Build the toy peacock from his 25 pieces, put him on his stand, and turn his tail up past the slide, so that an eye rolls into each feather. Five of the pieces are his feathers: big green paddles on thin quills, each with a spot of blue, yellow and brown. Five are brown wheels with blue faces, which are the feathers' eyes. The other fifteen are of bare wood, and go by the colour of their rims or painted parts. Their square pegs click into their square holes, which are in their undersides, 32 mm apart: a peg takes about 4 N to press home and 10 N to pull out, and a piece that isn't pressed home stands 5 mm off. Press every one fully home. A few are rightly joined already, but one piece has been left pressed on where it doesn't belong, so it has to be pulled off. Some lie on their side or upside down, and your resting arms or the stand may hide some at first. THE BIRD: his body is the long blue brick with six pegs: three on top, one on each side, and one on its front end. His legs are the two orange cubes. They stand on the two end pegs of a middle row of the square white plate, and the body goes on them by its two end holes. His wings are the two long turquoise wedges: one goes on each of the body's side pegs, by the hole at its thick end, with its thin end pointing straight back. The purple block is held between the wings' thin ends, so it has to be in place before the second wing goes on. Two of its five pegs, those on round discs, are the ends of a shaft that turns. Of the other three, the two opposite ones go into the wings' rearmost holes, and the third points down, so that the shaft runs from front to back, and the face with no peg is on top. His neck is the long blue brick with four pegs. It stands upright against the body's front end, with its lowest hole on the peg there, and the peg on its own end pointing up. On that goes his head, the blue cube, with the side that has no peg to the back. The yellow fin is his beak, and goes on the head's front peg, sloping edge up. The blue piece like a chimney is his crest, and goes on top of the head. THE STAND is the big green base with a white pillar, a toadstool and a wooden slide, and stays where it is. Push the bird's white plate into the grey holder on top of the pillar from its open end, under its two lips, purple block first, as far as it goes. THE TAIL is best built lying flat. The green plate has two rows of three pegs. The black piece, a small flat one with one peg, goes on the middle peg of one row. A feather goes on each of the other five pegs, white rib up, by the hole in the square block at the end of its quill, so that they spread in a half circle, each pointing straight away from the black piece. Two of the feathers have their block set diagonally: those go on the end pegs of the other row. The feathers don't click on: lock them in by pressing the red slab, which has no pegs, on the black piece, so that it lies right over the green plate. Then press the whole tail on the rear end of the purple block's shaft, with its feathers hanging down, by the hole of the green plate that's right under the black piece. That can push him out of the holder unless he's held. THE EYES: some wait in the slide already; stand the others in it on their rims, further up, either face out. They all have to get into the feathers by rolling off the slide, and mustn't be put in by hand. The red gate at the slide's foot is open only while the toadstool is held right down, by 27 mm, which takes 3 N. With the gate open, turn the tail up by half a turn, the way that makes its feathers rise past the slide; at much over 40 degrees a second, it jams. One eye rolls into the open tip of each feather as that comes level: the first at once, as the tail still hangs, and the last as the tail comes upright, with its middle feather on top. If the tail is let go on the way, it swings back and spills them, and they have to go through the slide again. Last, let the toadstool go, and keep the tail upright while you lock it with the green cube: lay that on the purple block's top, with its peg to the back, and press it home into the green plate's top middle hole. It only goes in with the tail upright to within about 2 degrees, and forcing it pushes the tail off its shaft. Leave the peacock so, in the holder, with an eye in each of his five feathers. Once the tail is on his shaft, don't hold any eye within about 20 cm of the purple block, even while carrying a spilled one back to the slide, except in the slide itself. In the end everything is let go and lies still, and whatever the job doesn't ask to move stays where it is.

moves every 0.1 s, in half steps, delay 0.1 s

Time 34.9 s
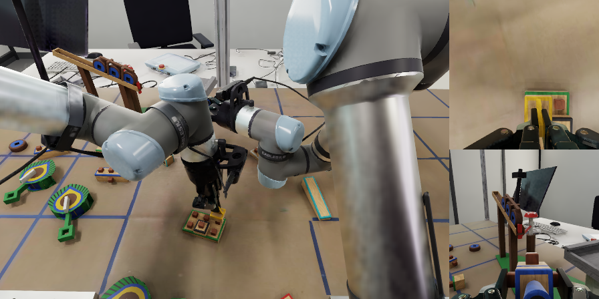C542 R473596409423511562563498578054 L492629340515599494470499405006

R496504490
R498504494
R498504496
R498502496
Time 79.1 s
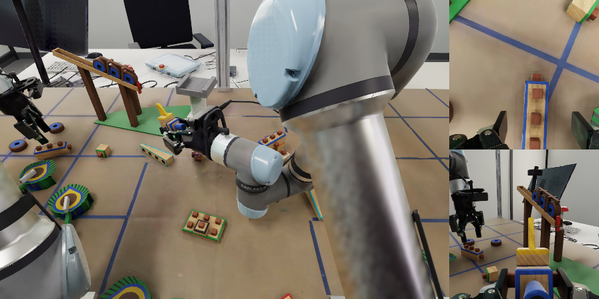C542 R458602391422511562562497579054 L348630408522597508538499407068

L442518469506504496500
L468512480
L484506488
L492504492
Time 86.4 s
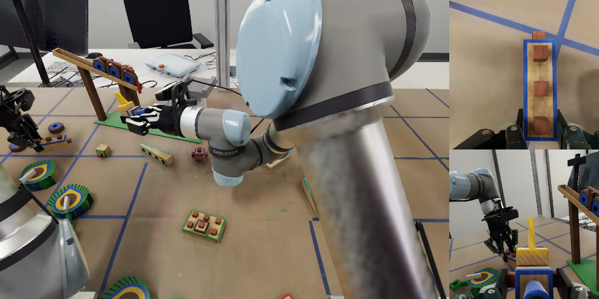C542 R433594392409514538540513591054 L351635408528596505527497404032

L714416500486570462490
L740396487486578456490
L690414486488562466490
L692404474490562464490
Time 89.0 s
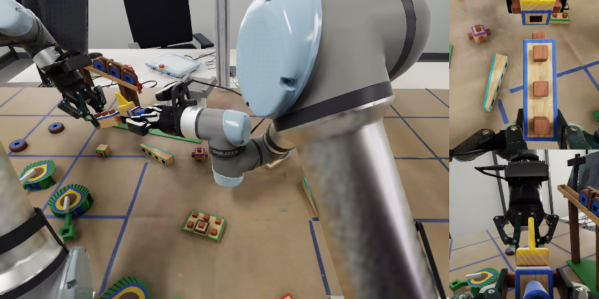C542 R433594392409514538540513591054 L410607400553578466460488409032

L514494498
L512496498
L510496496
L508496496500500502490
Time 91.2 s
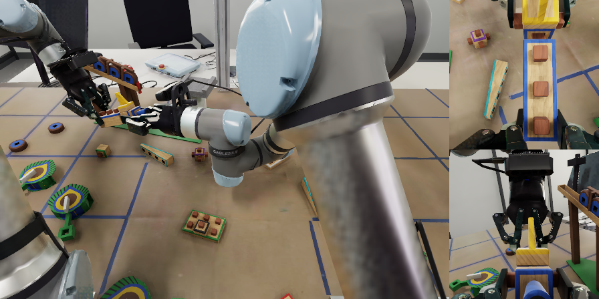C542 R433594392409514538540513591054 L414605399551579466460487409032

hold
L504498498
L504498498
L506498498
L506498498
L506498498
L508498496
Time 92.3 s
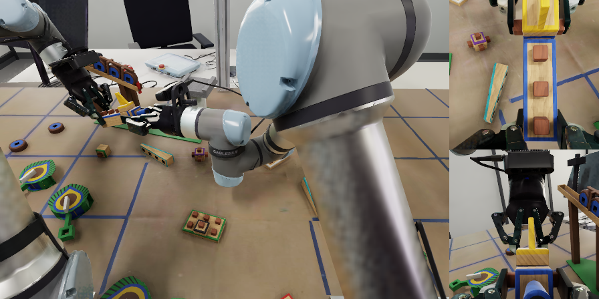C542 R433594392409514538540513591054 L416604399551579466460487409032

L504498498
L506498498
L508498496
L508498496
L508498496
L508498496
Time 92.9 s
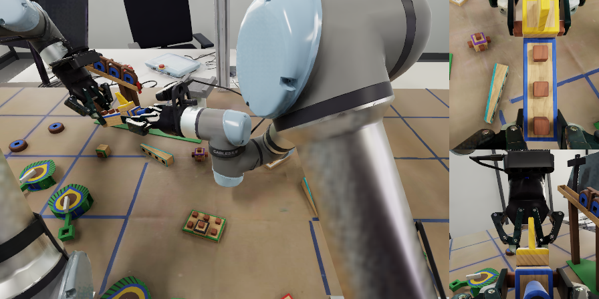C542 R433594392409514538540513591054 L416604399551579466460487409032

L508498496
L508498496
L508498496
L506498496
L506498496
L506498496
L506498496
L506500496
L506500496
L506500496
L506500496
L504500498
hold
L502502498
L500502500
L498502500
L496504500
L496504500
L496502500
L496502500
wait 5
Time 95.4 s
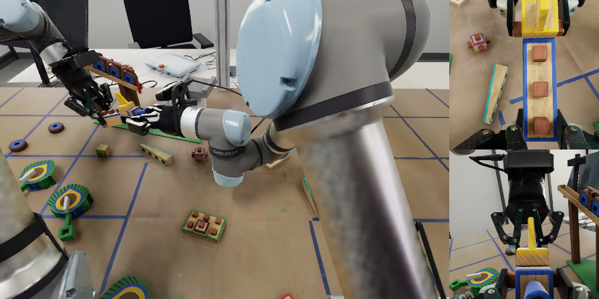C542 R433594392409514538540513591054 L416604398551579466460487409032

hold
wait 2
R500500500500500500514
R500500500500500500514
R500500500500500500514
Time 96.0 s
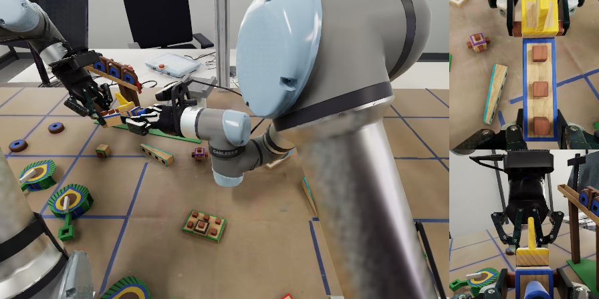C542 R433594392409515538540513591055 L415604398551579466459487409032

R500500500500500500514
R500498500500500500511
hold
hold
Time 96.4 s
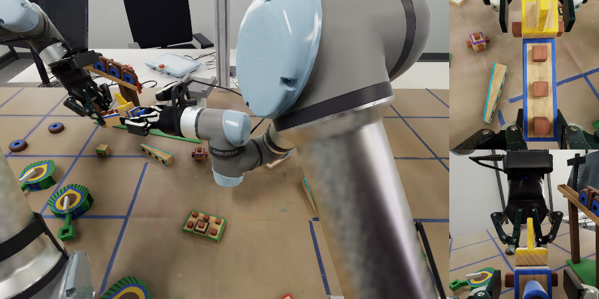C542 R433594392409514538540513591067 L415604399551579466460487409032

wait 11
R508490504496504500500
R532462510484510496500
R566428513468520494500
R602400509454530491500
R630390495444536489500
R638400480444538489500
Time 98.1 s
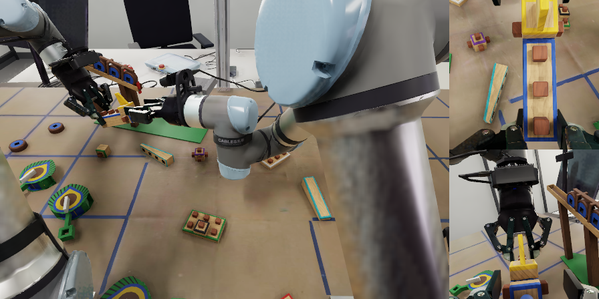C542 R443583393414525544550526582067 L415604399551579466460487409032

R620426473454532491500
R586454477468522492500
R554476483480514496500
R528490490490508498500
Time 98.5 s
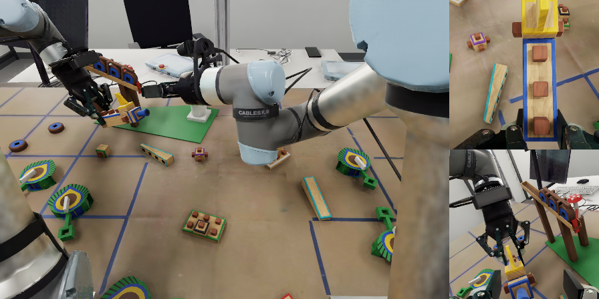C542 R454576391420534549559536572067 L415604399551579466460487409032

R514496496494504500500
R506498498
hold
hold
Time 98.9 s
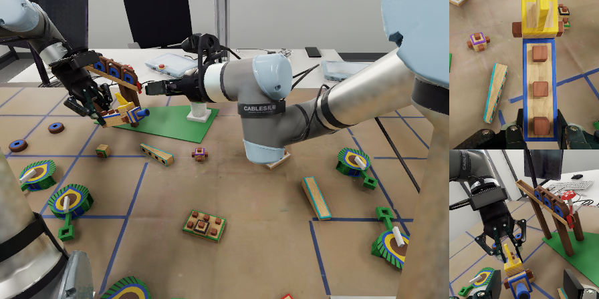C542 R456575390420535549560538570067 L415604399551579466460487409032

hold
R504506506498504498500
R512520520490512496500
R528540542476524494500
R549566561460540492500
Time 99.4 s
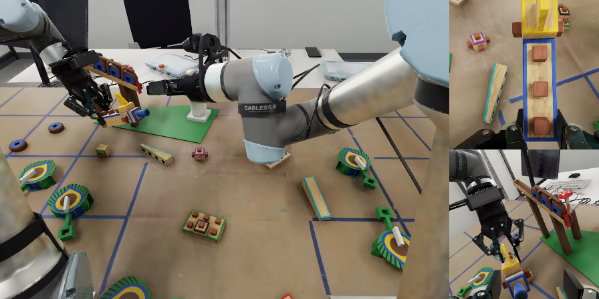C542 R458578392423539551564540565067 L415604399551579466460487409032

R573592581446556489500
R601614591434572485500
R631634595428588481500
R661646584424600475500
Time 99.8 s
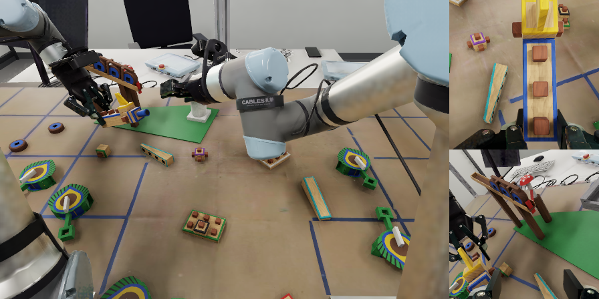C542 R467589401438554557578549539067 L415604399551579466460487409032

R687648570426610471500
R709642548430616465500
R722626526438618459500
R728604505447614455500
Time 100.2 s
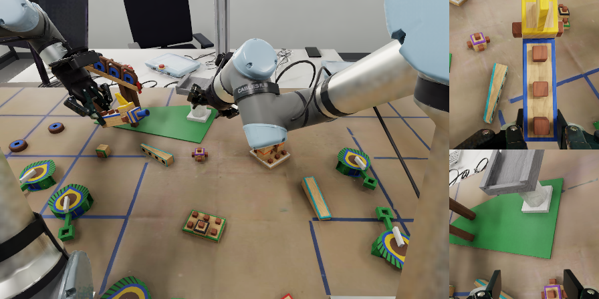C542 R489607409473579556590542484067 L415604399551579466460487409032

R726578487457608450500
R716550476467600448500
R696526470477588448500
R670508470483574452500
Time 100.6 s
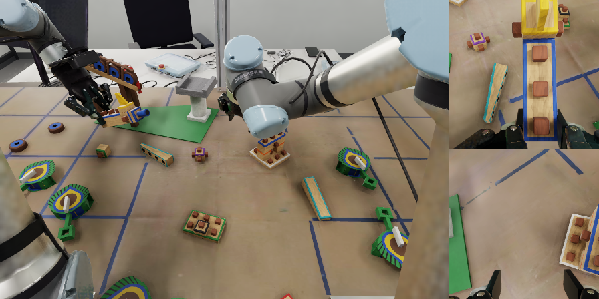C542 R517617407514589543578517440067 L415604399551579466460487409032

R636494472490558460500
R598490481494540470500
R562490487498524480500
R534492494500514488500
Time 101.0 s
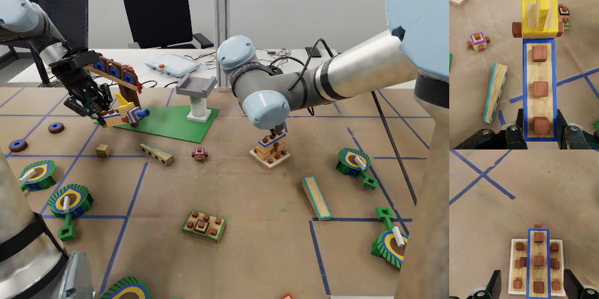C542 R532617404537587533564502423067 L415604399551579466460487409032

R516494498500506494500
R506496502
hold
hold
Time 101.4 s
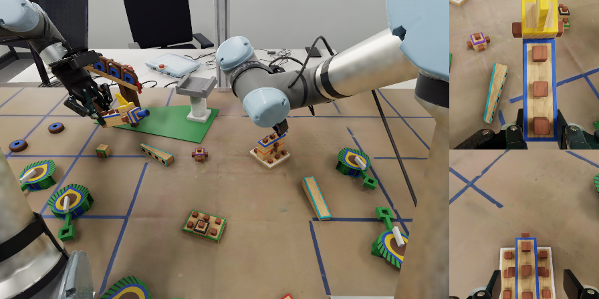C542 R535616404540586532561500421067 L415604399551579466460487409032

hold
hold
hold
hold
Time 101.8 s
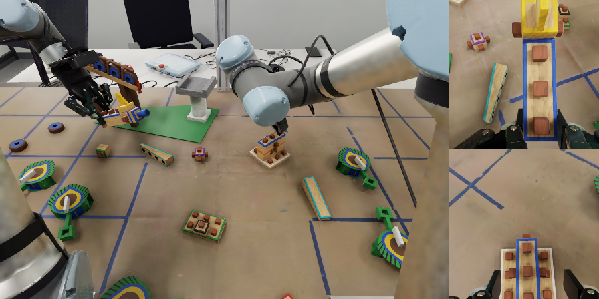C542 R534616404540586532562500421067 L415604399551579466460487409032

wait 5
R502512504500500498486
R504522508502498496486
R508530512502498496486
R512536514
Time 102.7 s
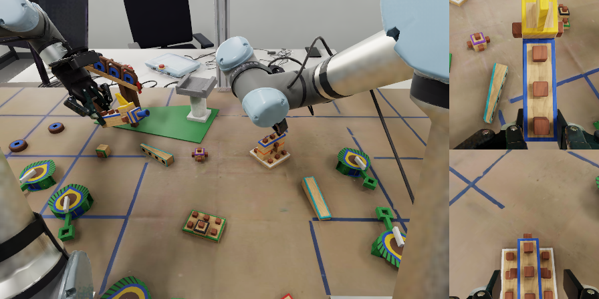C542 R535617405541585533562500421055 L415604399551579466460487409032

R516540514
R518540516
R520540516
R520540516
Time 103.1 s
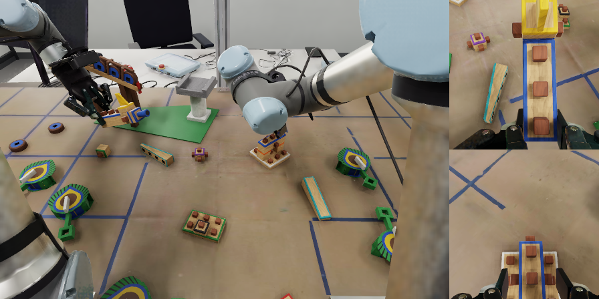C542 R537623407541585533562500422053 L415604399551579466460487409032

R516532510
R516530510
R516530510
R514526508
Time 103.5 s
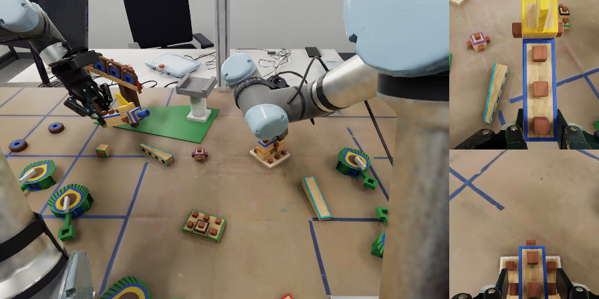C542 R538626408541585533562500422053 L415604399551579466460487409032

R514526508
R512526508
R510520506
R508518504
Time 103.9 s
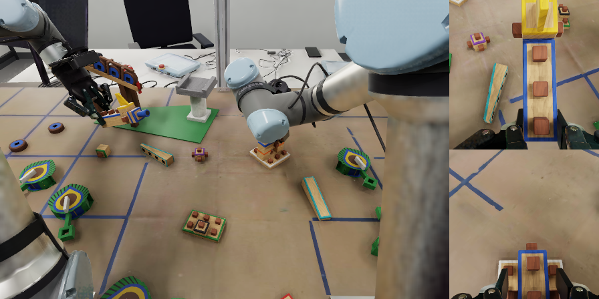C542 R540629409541585533562500422053 L415604399551579466460487409032

R508516504
R506512502500500498460
R504508502500500498460
R504504500500500498460
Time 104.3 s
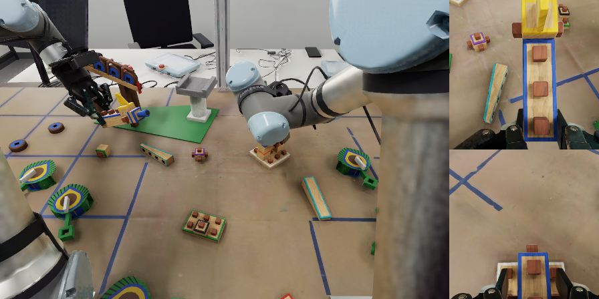C542 R541631410542585533562500422046 L415604399551579466460487409032

hold
R502500498500500500460
R502500498500500500468
R500500498500500500468
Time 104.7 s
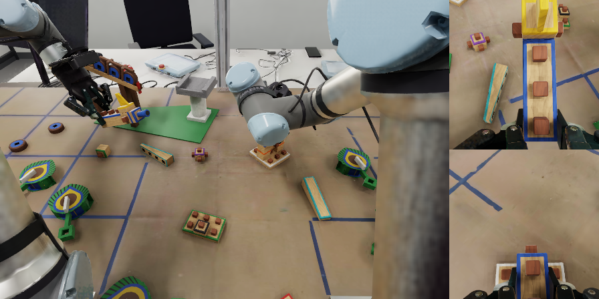C542 R541631410542584533562500422032 L415604399551579466460487409032

R500500498498500500468
hold
hold
hold
hold
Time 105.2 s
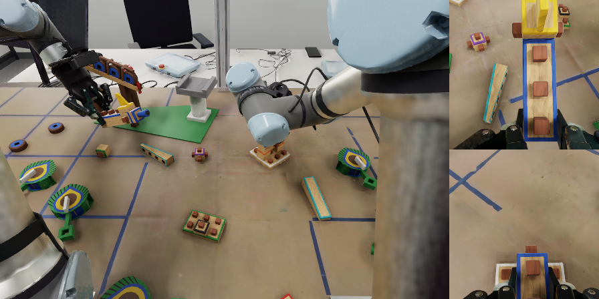C542 R541631410542585533562500422032 L415604399551579466460487409032

R500492500
R500482500
R500472500
R500464502
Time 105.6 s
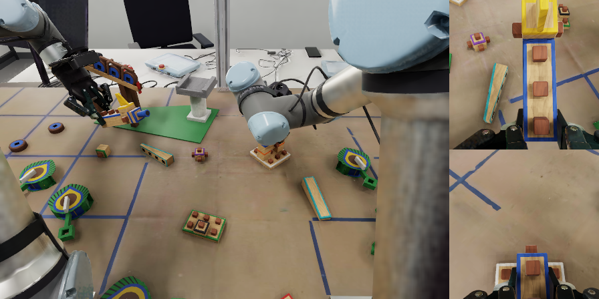C542 R541630409542585532562499422032 L415604399551579466460487409032

R498458504
R498458504
R498466504
R498476504
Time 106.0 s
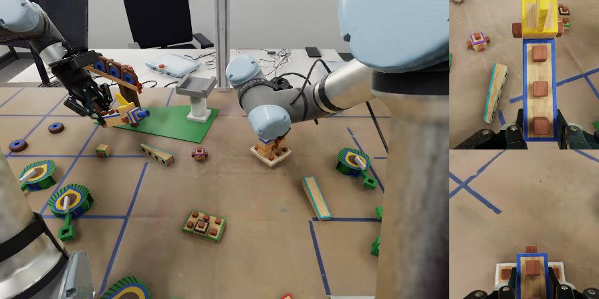C542 R541626410542585532562499422032 L415604399551579466460487409032

R498484502
R498490502
R500492502
R500496502
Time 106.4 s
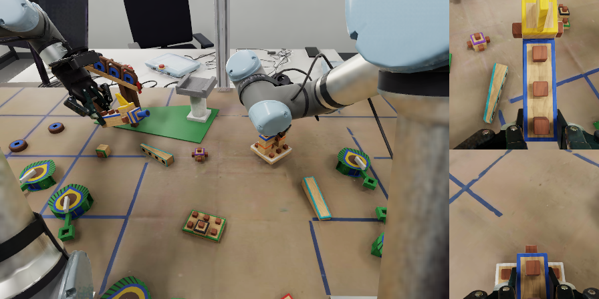C542 R541624410542585532562499422032 L415604399551579466460487409032

hold
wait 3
L502502496498500498490
L504504484492504492490
L510508466484510484490
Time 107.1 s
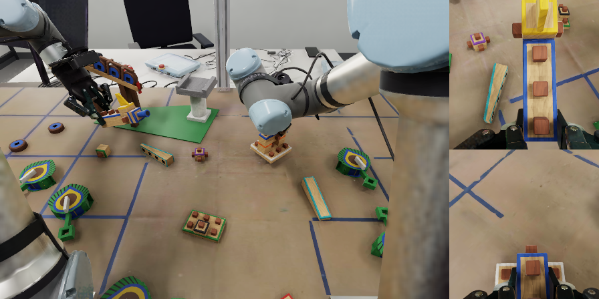C542 R541624410542585533562500422032 L415604398551579466459487410032

L513510446476516474490
L519506428466522464490
L523498412459526452490
L527486404453528443490
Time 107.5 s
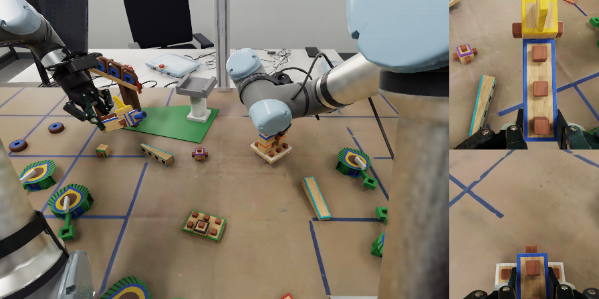C542 R541624410542585533562499422032 L417605391557568454451482415032

L527470402449526433490
L525452406445522427490
L521434416445518423490
L515420432447512421490
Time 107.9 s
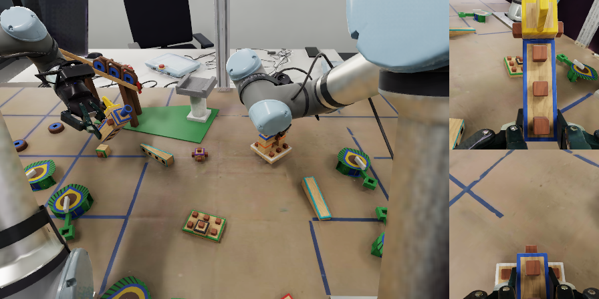C542 R541624410542585533562499422032 L420602379566538435437480425032

L509412450451506423490
L504410468455502426490
L500416484459498434490
L496428494467496446490
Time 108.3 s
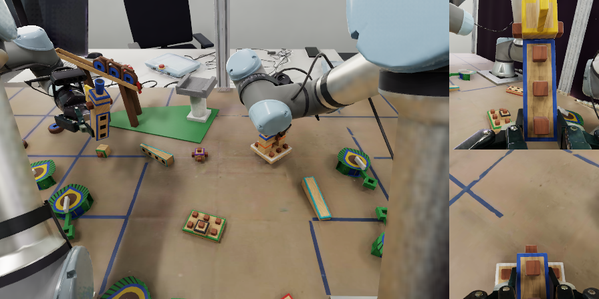C542 R541624410542585533562499422032 L422592373570503429430487430032

L496446500476496460490
L496464502484496474490
L498480502490498486490
L498490502494498492490
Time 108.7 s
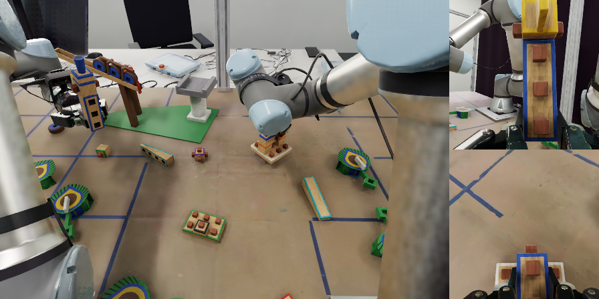C542 R541624410542585533562499422032 L421585373570485430429491430032

L500496502
hold
hold
hold
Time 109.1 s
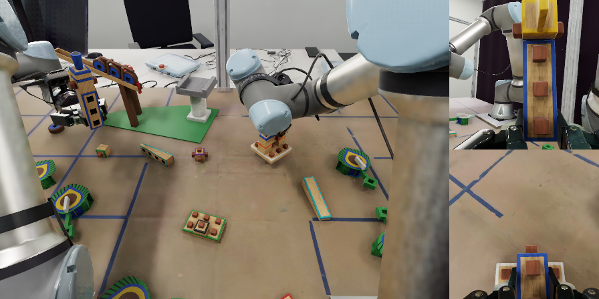C542 R541624410542585533562499422032 L421585373570482431429492430032

R488498500500496500490
R460492498500486502490
R414486497498468506490
R358474492496446510490
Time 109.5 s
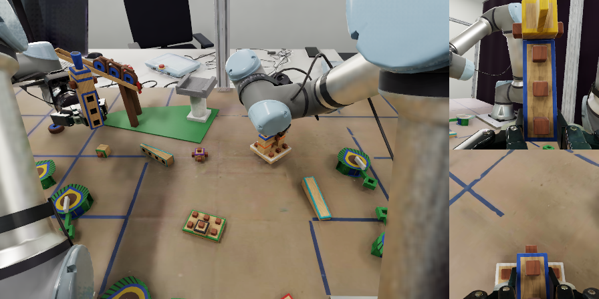C542 R539624410541585534565499424032 L421585373570482431429492430032

R302460480496424514490
R252446465496404516490
R296454468498420512490
R267442449500408512490
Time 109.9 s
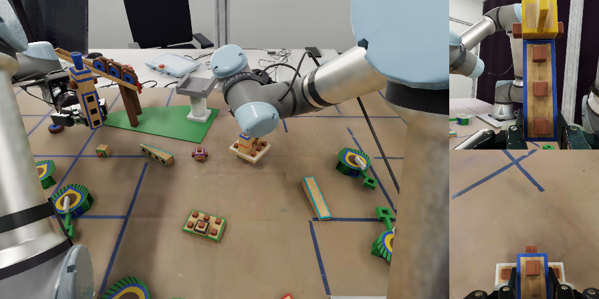C542 R515619407523588542585502448032 L421585373570482431429492430032

R241430427504396512490
R289442436504416510490
R261426413508402510490
R247414387512392512490
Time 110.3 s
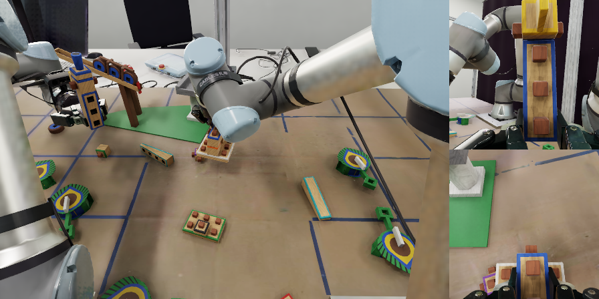C542 R488613400502588548598507483032 L421585373570482431429491430032

R295428404510412510490
R281416378514404510490
R280408360518400510490
R329426386516422508490
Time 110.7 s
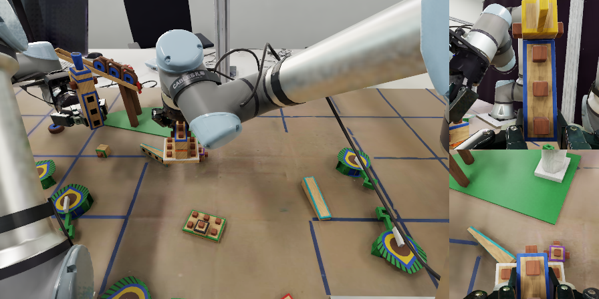C542 R461603387479585548597510524032 L421585373570482431429491430032

R329420372518420508490
R345422372518424508490
R359426376518430508490
R389438397516442508490
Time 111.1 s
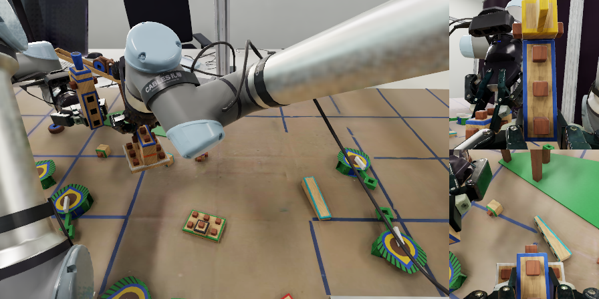C542 R440594372461581544583510555032 L421585373570482431429491430032

R425456429512460506490
R456472456508476504490
R476484476504488502490
R486490488502494502490
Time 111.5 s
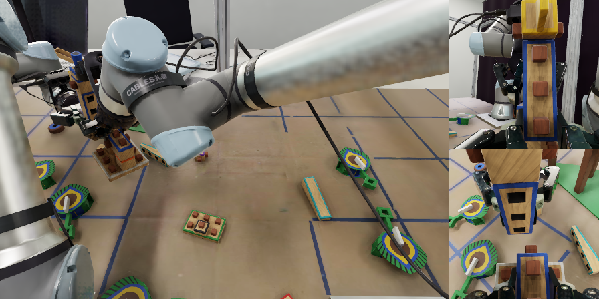C542 R432590364453578541573509568032 L421585373570482431429491430032

R492494494
R494494498
R496496500
hold
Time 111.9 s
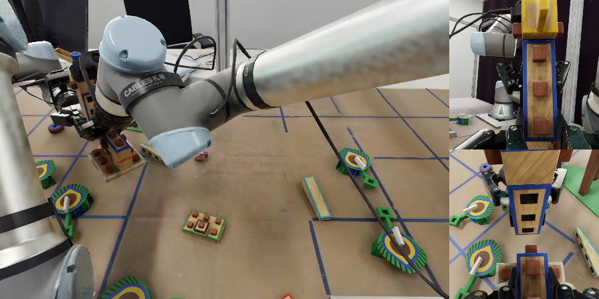C542 R431589363452578540572509569032 L421585373570482431429492430032

hold
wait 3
R500500502500500498490
R496500504498498496490
R494498506
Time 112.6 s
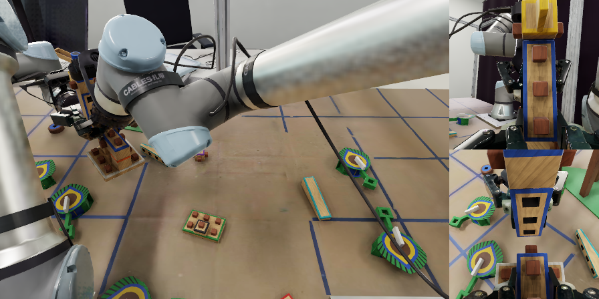C542 R430588363452578540572509569032 L421585373570482431429492430032

R492498508498496494490
R494500506
R494500506
R494500506
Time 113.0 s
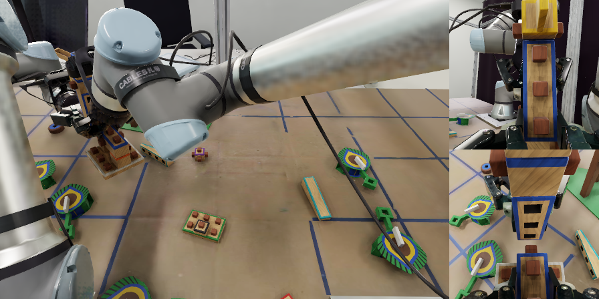C542 R430588364452579539571508570032 L421585373570482431429492430032

R494502506
R494502506
R494502506
R494502506
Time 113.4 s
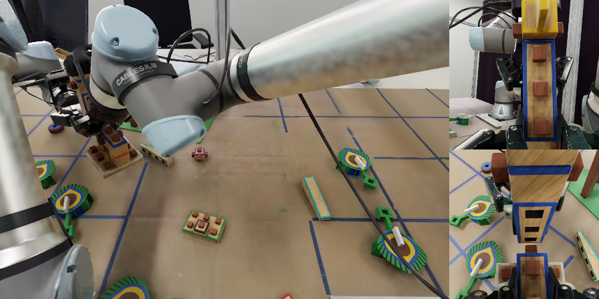C542 R429588365453579539571508570032 L421585373570482431429492430032

R494502506
R496502504
R496502504
hold
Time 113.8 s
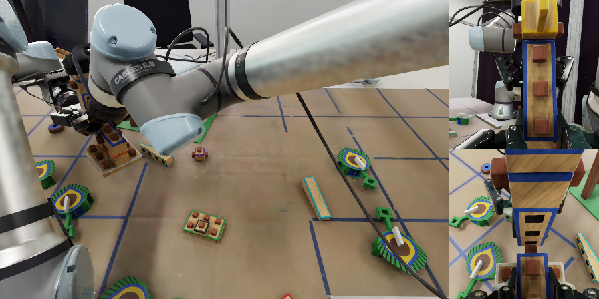C542 R428588365453579539571508570032 L421585373570482431429492430032

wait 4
R498502502
R496500504
R496500504
R496498506
